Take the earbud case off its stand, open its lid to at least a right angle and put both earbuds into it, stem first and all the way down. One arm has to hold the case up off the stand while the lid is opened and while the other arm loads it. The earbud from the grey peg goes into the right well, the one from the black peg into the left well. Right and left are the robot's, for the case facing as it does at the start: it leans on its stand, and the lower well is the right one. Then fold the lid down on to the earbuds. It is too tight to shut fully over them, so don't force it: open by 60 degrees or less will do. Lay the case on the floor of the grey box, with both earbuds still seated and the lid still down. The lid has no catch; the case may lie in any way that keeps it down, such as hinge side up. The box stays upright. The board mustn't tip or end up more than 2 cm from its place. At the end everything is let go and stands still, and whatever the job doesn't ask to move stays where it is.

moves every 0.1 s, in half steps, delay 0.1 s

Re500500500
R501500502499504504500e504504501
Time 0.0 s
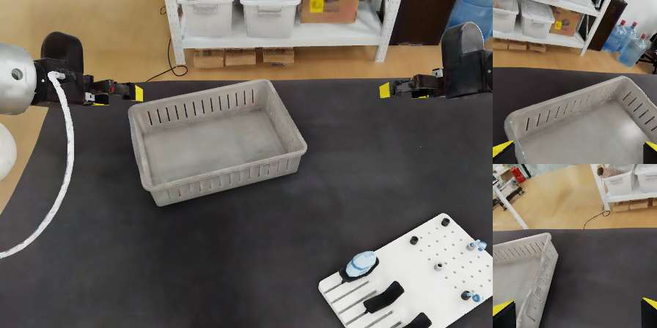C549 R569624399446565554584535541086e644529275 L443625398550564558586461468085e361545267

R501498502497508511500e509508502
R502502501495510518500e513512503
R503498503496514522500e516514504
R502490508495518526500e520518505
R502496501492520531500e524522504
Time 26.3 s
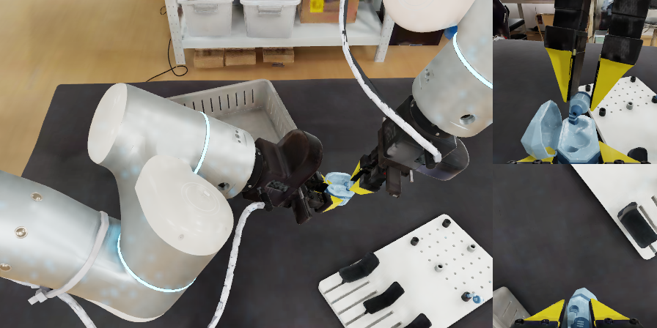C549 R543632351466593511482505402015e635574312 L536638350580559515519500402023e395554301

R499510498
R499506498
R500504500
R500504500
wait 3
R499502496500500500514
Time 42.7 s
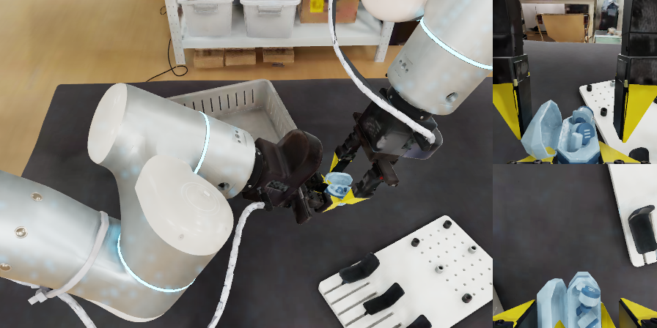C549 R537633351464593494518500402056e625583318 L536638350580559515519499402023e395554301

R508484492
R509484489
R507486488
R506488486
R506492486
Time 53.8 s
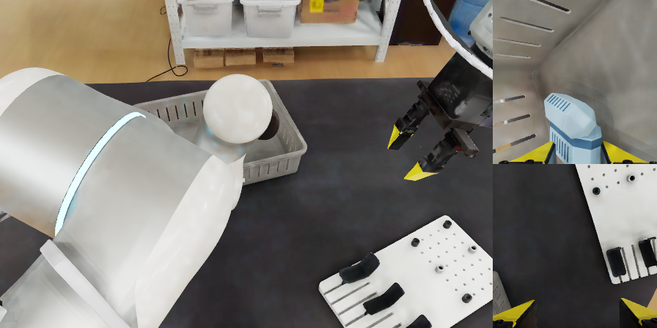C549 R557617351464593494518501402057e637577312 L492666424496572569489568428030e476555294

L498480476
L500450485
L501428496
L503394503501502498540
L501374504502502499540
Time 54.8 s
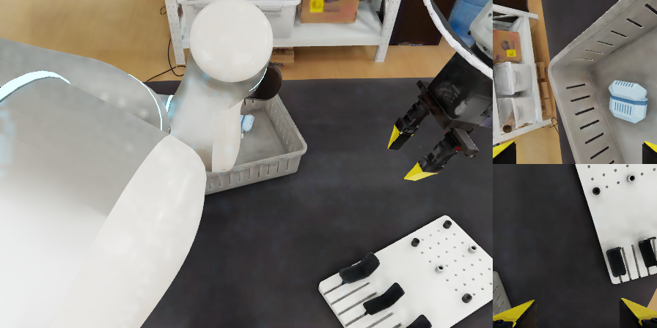C549 R557617351464593494518501402057e637577312 L492636420496573569489568427084e473536279

L501496502
L501496502
L501496502
hold
hold
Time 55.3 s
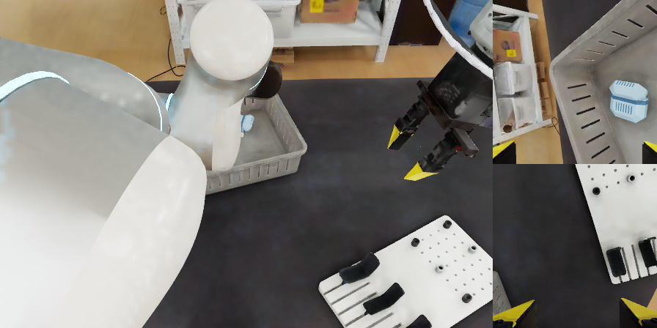C549 R557617351464593494518501402057e637577312 L492636420496573569489568427084e474536278

hold
hold
hold
hold
hold
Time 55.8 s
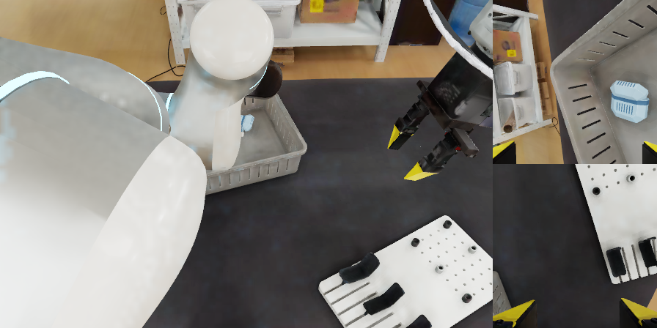C549 R557617351464593494518501402057e637577312 L492636421496573569489568427084e474536278

hold
hold
hold
hold
hold
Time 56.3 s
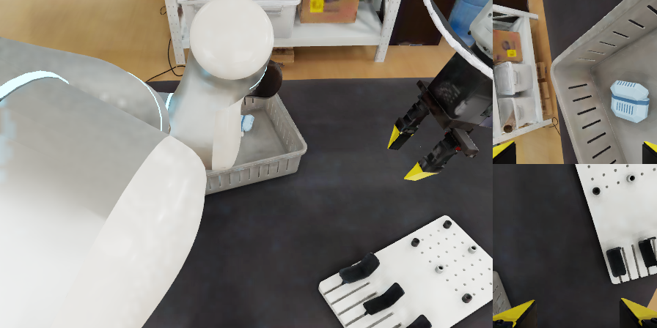C549 R557617351464593494518501402057e637577312 L492636421496573569489568428084e474536278

done
